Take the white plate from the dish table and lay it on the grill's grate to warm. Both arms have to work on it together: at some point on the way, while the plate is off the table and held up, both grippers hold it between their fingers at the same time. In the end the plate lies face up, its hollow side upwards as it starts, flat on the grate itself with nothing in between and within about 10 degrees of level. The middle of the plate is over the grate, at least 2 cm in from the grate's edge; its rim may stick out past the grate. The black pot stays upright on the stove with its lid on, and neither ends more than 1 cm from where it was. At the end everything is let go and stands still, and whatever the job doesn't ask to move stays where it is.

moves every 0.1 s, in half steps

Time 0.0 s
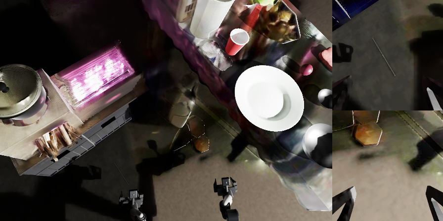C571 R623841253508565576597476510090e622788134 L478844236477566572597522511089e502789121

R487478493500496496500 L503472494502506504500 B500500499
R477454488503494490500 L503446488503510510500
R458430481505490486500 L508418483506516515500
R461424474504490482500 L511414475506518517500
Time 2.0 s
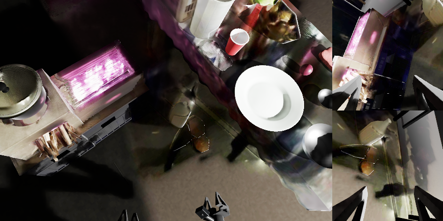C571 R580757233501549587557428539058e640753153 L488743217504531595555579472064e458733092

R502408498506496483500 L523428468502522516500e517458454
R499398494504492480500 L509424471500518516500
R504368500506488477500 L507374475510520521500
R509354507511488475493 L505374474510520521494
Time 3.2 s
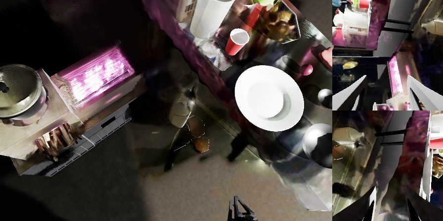C571 R582695233490541591508410542037e653676144 L497682203536525590503596472050e460723088

R550382505510490481500e509410396 L513388475512520519500
R550396503510492485500 L512404477508516517500
R540408504509494487500 L510418481506514515500
R524452502505498492500 L507452489505508509500
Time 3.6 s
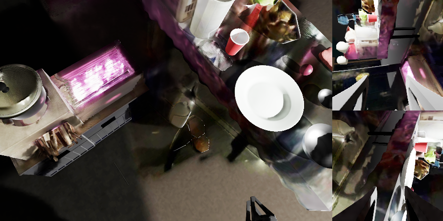C571 R589679233489539591496408539035e654665130 L499665199543524587490597478047e458716093

R514478501 L503480494
R504492500
R500490500
R500490500
R502490500
R502492500
R500492500
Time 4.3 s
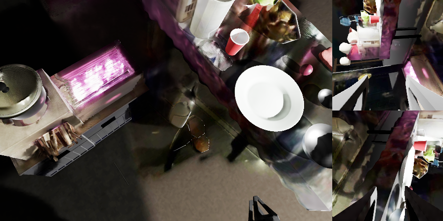C571 R590679234489539591496408539035e654664129 L499664199544524587489597479047e458715094

R500490500
R502490500
R504490500
R502490500
R502490500
R502492500
R502492500
R502492500
R500490500
R500490500
R500492500
R502492500
R502492500
R500492500
R500492500
R502492500
R502492500
R500492500 B505503497
R500492500 B509505493
R502492500 B513507491
R502492500 B516509490
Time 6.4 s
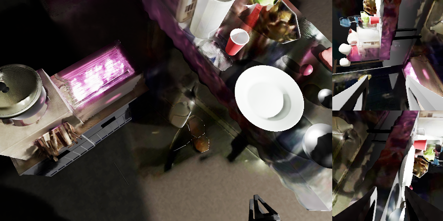C571 R591679235490539591497408539035e654664130 L499664201545524586489597479047e457715097

R500492500 B517509490
R500492500 B518510490
R500492500 B518510490
R502492500 B518510489
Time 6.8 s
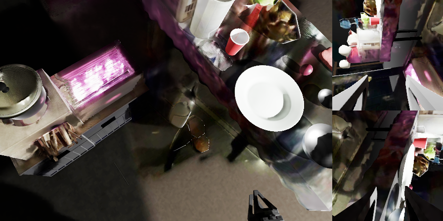C571 R591678238492539592497408539035e652664132 L499664207546524585488597479047e454715103

R502492500 B517510489
R500494500 B517509489
R500494500 B517509489
R500494500 B517509490
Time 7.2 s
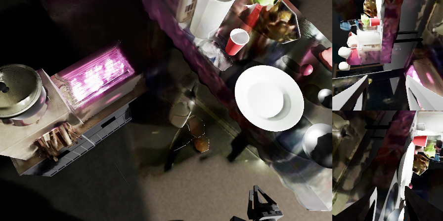C571 R592678242495539592498408539035e650664134 L499664213549524584488597480047e452715111

R500494500 B517510490
R502494500 B517510490
R502494500 B517510489
R500496500 B518510489
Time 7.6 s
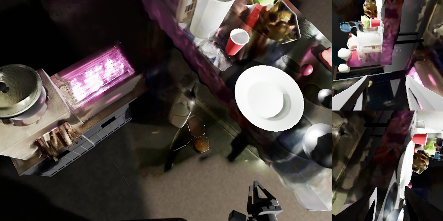C571 R592678245497539592499408539035e648664136 L499664218550524583487597480047e449715117

R500496500 B518510489
R500496500 B518510490
B517510490
R500496500 B517510490
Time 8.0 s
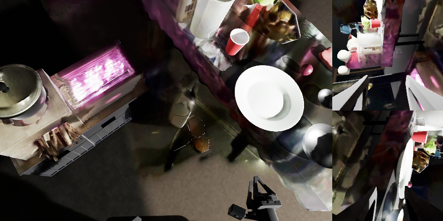C571 R593678249499539592500408539035e646664139 L499664223552524582487597480047e447715124

B517509489
B517509489
B517509489
B517510490
